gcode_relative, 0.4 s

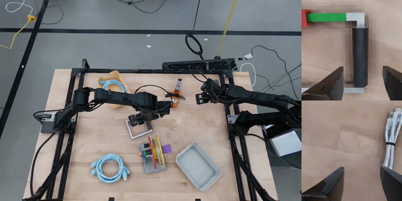R 172 -306 72, 48 9 -87, 20 -98 0, 35. L 34 22 62, 4 -3 -100, 36 -93 4, 38. Camera -301 6 1029, 42 0 -91, 1 -100 0

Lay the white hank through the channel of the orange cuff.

T1 G91 G1 X-4.4 Y-23.3 Z3.3 A-0.5 B-0.2 C-9.0 S36.4
T2 G91 G1 X0.0 Y0.0 Z0.0 A0.0 B0.0 C0.0 S37.7
